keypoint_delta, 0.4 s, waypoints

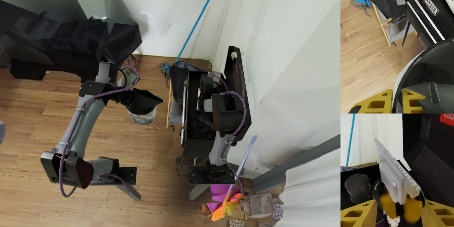R 255 793 667, 45 32 83, 89 -8 -45, 40. L -160 659 483, 34 79 51, 83 -1 -55, 5. Camera 908, 1 86 51, 100 -1 0

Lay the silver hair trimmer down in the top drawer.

R500480499538485485466492521 L500500500496500503504500497
